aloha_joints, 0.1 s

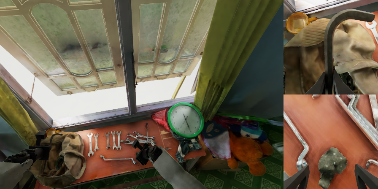R joints -6 -8 40 68 11 -34 24, 462 72 54, 28 42 -86, 83 -56 0, 66. L joints -17 65 -18 -83 62 18 -3, 452 598 191, 58 6 -81, -3 -100 -9, 11. Torso joints -30. Base. Camera 159 61 1002, 65 0 -76, 0 -100 0
[-0.299, 1.133, -0.312, -1.452, 1.083, 0.319, -0.058, 0.12, -0.105, -0.140, 0.693, 1.191, 0.200, -0.597, 0.413, 0.73, -0.030, 0.000, 0.000, 0.000]

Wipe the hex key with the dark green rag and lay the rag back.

[-0.275, 1.141, -0.340, -1.415, 1.032, 0.328, -0.050, 0.00, -0.089, -0.159, 0.682, 1.245, 0.200, -0.623, 0.418, 0.75, -0.030, 0.000, 0.000, 0.000]
